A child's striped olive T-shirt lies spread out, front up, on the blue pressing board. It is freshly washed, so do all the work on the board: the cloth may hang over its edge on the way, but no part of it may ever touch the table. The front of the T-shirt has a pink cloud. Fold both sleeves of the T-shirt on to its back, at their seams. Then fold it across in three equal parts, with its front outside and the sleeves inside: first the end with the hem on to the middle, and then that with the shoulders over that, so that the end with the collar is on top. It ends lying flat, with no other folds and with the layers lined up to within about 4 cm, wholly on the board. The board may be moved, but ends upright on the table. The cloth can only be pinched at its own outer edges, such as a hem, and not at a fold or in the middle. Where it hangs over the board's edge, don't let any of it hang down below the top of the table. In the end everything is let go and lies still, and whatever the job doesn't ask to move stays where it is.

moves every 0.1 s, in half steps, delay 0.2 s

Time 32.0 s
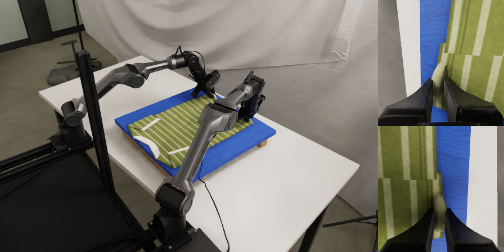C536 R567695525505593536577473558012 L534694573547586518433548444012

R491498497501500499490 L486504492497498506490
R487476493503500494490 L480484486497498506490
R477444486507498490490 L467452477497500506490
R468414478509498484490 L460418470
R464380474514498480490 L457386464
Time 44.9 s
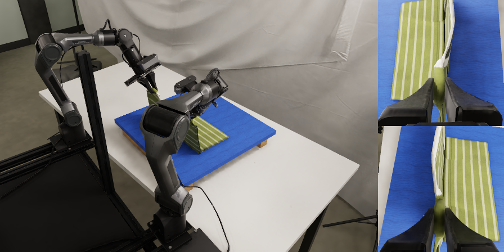C536 R504658482467579551578493562012 L474657523548585477427523435011

R571514556499508501490 L566522552496492504490
R565526553497506503490 L561534549495492509490
R561534552497506506490 L556544545493494510490
R541520536 L535530527494496506490
R535522530500504503490 L528532523497496506490
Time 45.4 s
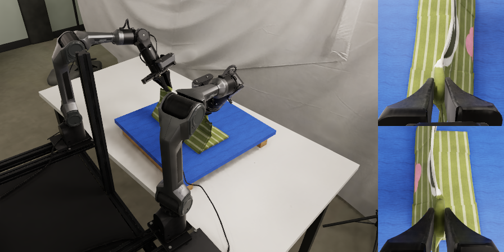C536 R518665492466580549582499558012 L487663533545586476429517431011

R530522529499504501490 L526530519497496506490
R533524529499504501490 L527532520497496506490
R525514523 L520522514497496503490
R523510519500504500490 L516518512497496503490
R520508519 L516514512500494503490
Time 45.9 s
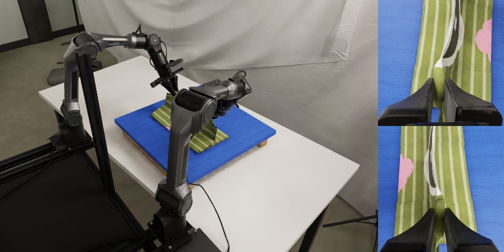C536 R522673496463581546582506556012 L492671537540588474430511430011

R520506519503504500490 L514514511500494503490
R519506518501504499490 L513514510
R519504518501504499490 L510512510
R519502518 L510512510501496501490
R517502517501506499490 L512510508
